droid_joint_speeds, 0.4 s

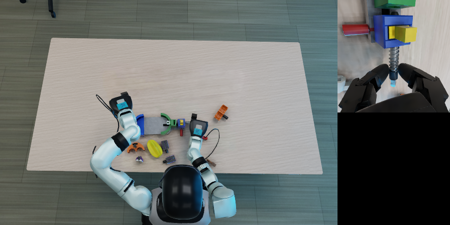R joints -36 3 20 39 -71 38 -28, 366 -75 50, 46 3 -89, 89 7 46, 15, tips -10 71 124, -9 93 122, -47 42 56. L joints -110 72 -94 -10 -14 71 -17, 351 232 256, -1 0 -100, 98 19 -1, 94, tips 19 25 124, 20 136 130, 46 40 54. Camera 59 57 1200, 30 0 -95, 3 -100 1

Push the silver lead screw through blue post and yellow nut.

[-0.02, 0.05, 0.01, 0.04, 0.00, 0.04, -0.02, 1.00, 0.000, 0.000, 0.000, 0.000, 0.000, 0.000, 0.000, 0.000, 0.000, 0.00, 0.00, 0.00, 0.00, 0.00, 0.00, 0.00, 0.00, 0.000, 0.000, 0.000, 0.000, 0.000, 0.000, 0.000, 0.000, 0.000]
